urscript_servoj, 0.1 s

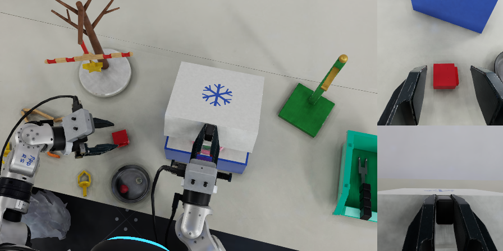R joints -18 -4 36 -41 1 36 -44, 309 -48 196, 99 -3 12, -3 -100 1, 14. L joints -29 50 -7 18 -21 9 -65, 309 159 53, 36 -79 -50, -91 -42 2, 44. Camera 74 -52 946, 30 6 -95, 18 -98 0
servoj([-0.3102, -0.0749, 0.6310, -0.7138, 0.0161, 0.6318, -0.7630]) # right
rq_move(211) # right
servoj([-0.5032, 0.8768, -0.1268, 0.3098, -0.3601, 0.1657, -1.1325]) # left
rq_move(116) # left

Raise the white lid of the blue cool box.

servoj([-0.5668, -0.0081, 0.4317, -0.6198, 0.0915, 0.7629, -0.6802]) # right
rq_move(233) # right
rq_move(112) # left
